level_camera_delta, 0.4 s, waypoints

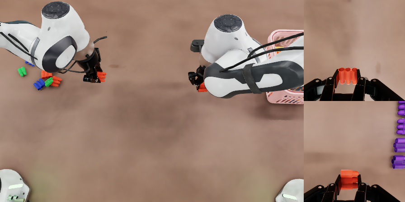R 202 822 399, 1 100 -3, 100 -1 2, 36. L -208 803 436, 8 100 1, 12 -2 99, 40. Camera 892, 0 93 38, 100 0 0

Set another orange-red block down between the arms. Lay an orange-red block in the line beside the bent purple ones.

R617504477503501502464 L628521500497488492460
